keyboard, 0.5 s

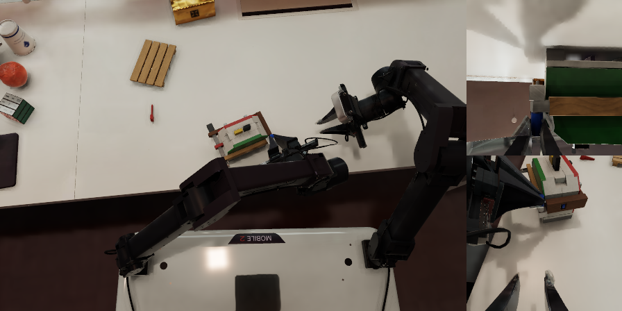R 231 807 359, -83 52 -17, -20 0 98, 20. L 100 822 331, -36 50 79, -91 1 -42, 10. Camera 902, 0 95 33, 100 1 0

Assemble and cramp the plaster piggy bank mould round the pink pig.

L> w1 z13
